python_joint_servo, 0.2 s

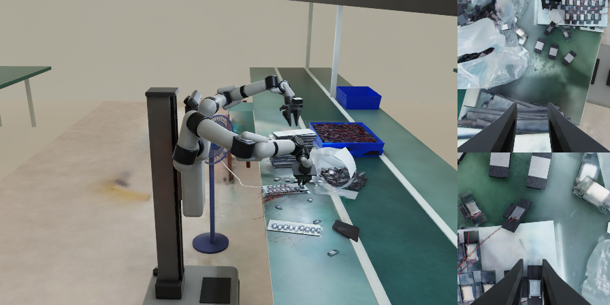R joints -74 35 -69 -91 26 30 -62, 519 -16 37, -6 42 -91, 99 11 -2, 17. L joints -58 71 -20 -114 24 48 -90, 500 220 246, 12 -49 -86, -97 -26 1, 29. Torso joints 440. Base. Camera 249 -1806 834, -3 94 -34, 100 3 0
right.servo_j([-1.297, 0.613, -1.202, -1.589, 0.459, 0.528, -1.076])
right.gripper.move(0.017)
left.servo_j([-1.004, 1.238, -0.344, -1.996, 0.422, 0.846, -1.565])
left.gripper.move(0.029)
torso.move(0.440)
base.move(0.000, 0.000, 0.000)

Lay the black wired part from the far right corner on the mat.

right.servo_j([-1.341, 0.675, -1.198, -1.641, 0.492, 0.530, -1.099])
right.gripper.move(0.012)
left.servo_j([-1.065, 1.245, -0.433, -1.966, 0.458, 0.818, -1.534])
left.gripper.move(0.030)
